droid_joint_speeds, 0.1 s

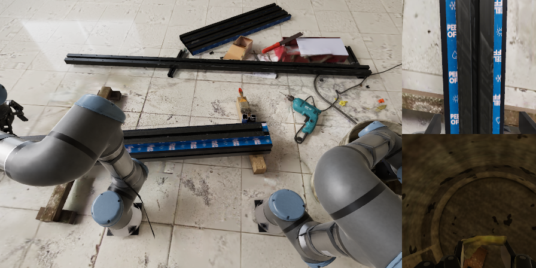R joints -150 -84 -122 -77 104 -88, 113 -665 139, 10 31 -95, 46 -86 -23, 46. L joints -22 -85 -97 -88 90 -26, 295 702 300, 0 0 -100, 100 6 0, 88. Camera -184 -25 1021, 52 0 -85, -2 -100 -2

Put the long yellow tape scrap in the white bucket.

[0.00, -0.05, -0.06, 0.11, 0.00, 0.00, 0.93, 0.00, 0.00, 0.00, 0.00, 0.00, 0.00, 0.00]
